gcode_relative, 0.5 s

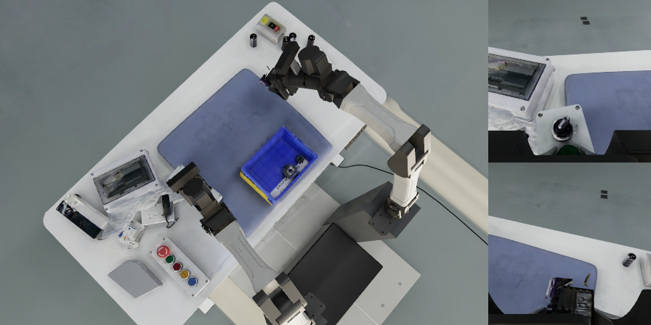R 550 -233 228, 80 22 -55, 27 -96 1, 52. L 540 171 142, 81 -9 -57, -11 -99 1, 25. Camera 268 211 1292, 16 -17 -97, -73 -68 0

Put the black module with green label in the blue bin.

T1 G91 G1 X-95.9 Y116.1 Z6.4 A0.1 B0.4 C-2.1 S10.7
T2 G91 G1 X-98.0 Y62.0 Z-8.1 A-0.2 B0.3 C0.1 S0.0
